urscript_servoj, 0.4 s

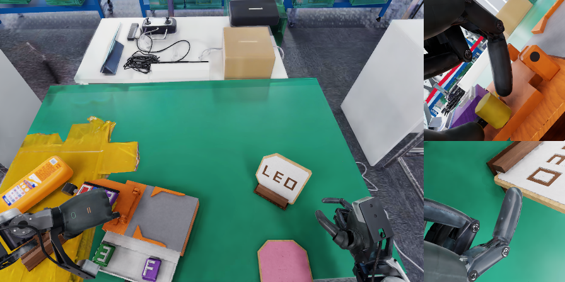R joints 8 -36 22 -98 -26 -24 -2, 370 -306 151, 55 78 -30, 74 -62 -27, 37, tips 80 128 64, 55 134 145, 33 95 74, 11 104 76, -11 113 68. L joints -37 44 -66 -81 -71 11 -21, 385 254 75, 43 -3 -90, -7 100 -6, 25, tips 47 -127 87, 4 -131 147, -10 -96 73, -31 -98 75, -50 -97 68. Camera 153 -23 734, 59 -2 -81, -2 -100 1
servoj([0.1389, -0.6314, 0.3917, -1.7142, -0.4564, -0.4260, -0.0269]) # right
rq_move(164) # right
set_thumb([0.080, 0.128, 0.064]) # right
set_index([0.055, 0.134, 0.145]) # right
set_middle([0.033, 0.095, 0.074]) # right
set_ring([0.011, 0.104, 0.076]) # right
set_little([-0.011, 0.113, 0.068]) # right
servoj([-0.6515, 0.7705, -1.1577, -1.4087, -1.2466, 0.1843, -0.3702]) # left
rq_move(188) # left
set_thumb([0.047, -0.127, 0.087]) # left
set_index([0.004, -0.131, 0.147]) # left
set_middle([-0.010, -0.096, 0.073]) # left
set_ring([-0.031, -0.098, 0.075]) # left
set_little([-0.050, -0.097, 0.068]) # left

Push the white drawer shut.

rq_move(157) # right
set_thumb([0.079, 0.128, 0.064]) # right
servoj([-0.6655, 0.8093, -1.1542, -1.4944, -1.2224, 0.1279, -0.3672]) # left
rq_move(175) # left
set_thumb([0.046, -0.127, 0.087]) # left
set_index([0.004, -0.130, 0.146]) # left
